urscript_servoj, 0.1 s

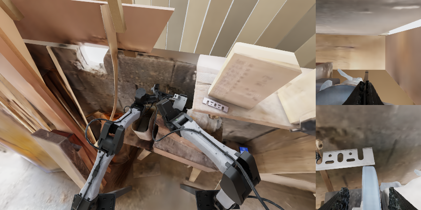R joints 35 110 88 -32 48 42, 454 -142 173, 75 -39 -54, -43 -90 6, 38. L joints -24 159 125 39 57 -95, 548 -96 132, 14 -99 5, 2 5 100, 4. Camera 110 -3 785, 50 -2 -87, -2 -100 1
servoj([0.6174, 1.9220, 1.5320, -0.5542, 0.8460, 0.7357]) # right
rq_move(151) # right
servoj([-0.4243, 2.7826, 2.1839, 0.6816, 1.0002, -1.6568]) # left
rq_move(243) # left

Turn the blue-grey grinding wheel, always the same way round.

servoj([0.5781, 1.9223, 1.4811, -0.4381, 0.8239, 0.6632]) # right
rq_move(218) # right
servoj([-0.4241, 2.7765, 2.1786, 0.6827, 1.0084, -1.6574]) # left
rq_move(255) # left
